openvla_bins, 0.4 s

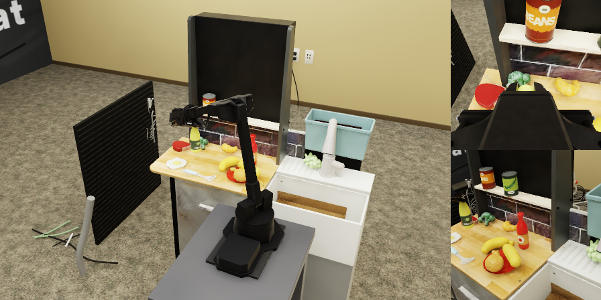R -104 -87 1436, 21 7 97, 97 11 -22, 17. Camera 776, 0 -87 -49

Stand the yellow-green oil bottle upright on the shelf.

168 80 90 130 133 133 0
